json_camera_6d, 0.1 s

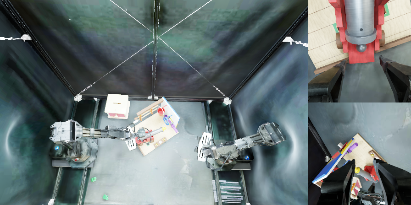R 247 235 1022, -13 2 99, -24 97 -5, 30. L -138 264 1205, 24 35 90, 29 86 -42, 56. Camera 1248, 2 -44 -90
{"right": {"position": [0.247, 0.235, 1.022], "rotation": [0.961, 0.248, 0.121, -0.244, 0.969, -0.048], "gripper": 0.030}, "left": {"position": [-0.138, 0.264, 1.205], "rotation": [0.925, -0.365, -0.102, 0.294, 0.861, -0.416], "gripper": 0.056}}

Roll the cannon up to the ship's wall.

{"right": {"position": [0.247, 0.235, 1.022], "rotation": [0.961, 0.250, 0.120, -0.246, 0.968, -0.047], "gripper": 0.031}, "left": {"position": [-0.135, 0.268, 1.218], "rotation": [0.925, -0.366, -0.102, 0.294, 0.861, -0.415], "gripper": 0.057}}
